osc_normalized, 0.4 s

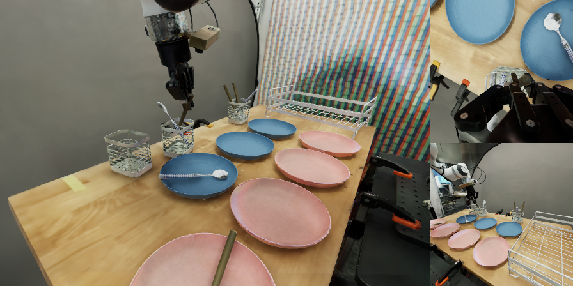R 652 250 174, -1 -28 -96, -45 86 -24, 13. Camera 230 630 319, 59 -69 -42, -75 -66 3

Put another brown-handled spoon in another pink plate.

[-0.016, 0.000, 0.393, 0.004, -0.001, 0.000, 0.99]
